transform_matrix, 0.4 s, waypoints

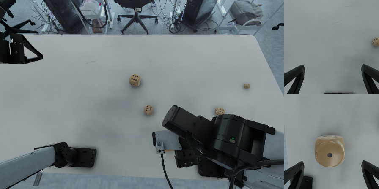R 82 -104 89, -3 19 -98, 99 15 0, 98. L 273 364 306, 48 3 -88, 4 -100 0, 98. Camera 64 1 551, 40 5 -92, 6 -100 -3
right matrix: -0.146 0.989 -0.033 0.082 0.969 0.149 0.195 -0.104 0.197 -0.004 -0.980 0.089; gripper: 0.098
left matrix: 0.878 0.045 0.477 0.273 0.037 -0.999 0.026 0.364 0.478 -0.005 -0.878 0.306; gripper: 0.098

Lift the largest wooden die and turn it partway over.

right matrix: -0.155 0.987 -0.035 0.079 0.968 0.159 0.196 -0.100 0.199 -0.003 -0.980 0.051
